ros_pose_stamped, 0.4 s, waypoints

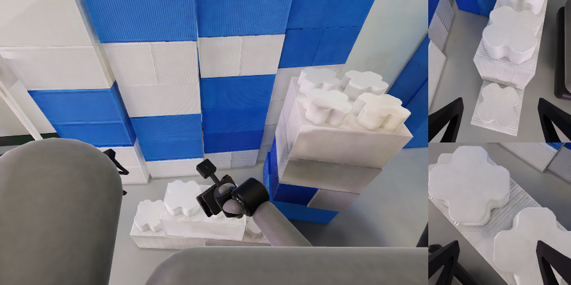R 411 74 419, 45 39 -80, 66 -75 1, 76. L 444 355 438, 15 -74 -66, -98 -19 0, 75. Base. Camera 63 62 1019, 70 0 -72, 1 -100 0
right_pose: {position: {x: 0.4105, y: 0.0737, z: 0.4189}, orientation: {x: -0.888, y: -0.337, z: -0.295, w: 0.106}}
right_gripper: {position: 0.0757}
left_pose: {position: {x: 0.4445, y: 0.3553, z: 0.4379}, orientation: {x: 0.703, y: -0.578, z: 0.320, w: 0.263}}
left_gripper: {position: 0.0753}
base: {forward: 0.0000, left: 0.0000, turn_left: 0.000}

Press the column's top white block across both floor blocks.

finished: true
